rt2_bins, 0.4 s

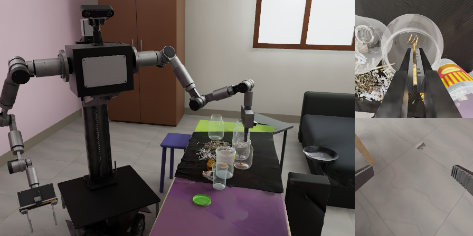R 393 -394 -48, 77 2 -64, 1 -100 -1, 92. L 484 654 167, 1 1 -100, 84 -55 0, 3. Base. Camera 1653 -445 860, -82 47 -34, 50 87 0

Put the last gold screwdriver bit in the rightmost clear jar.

0 128 128 128 128 128 128 0 121 125 60 127 130 128 255 128 128 128
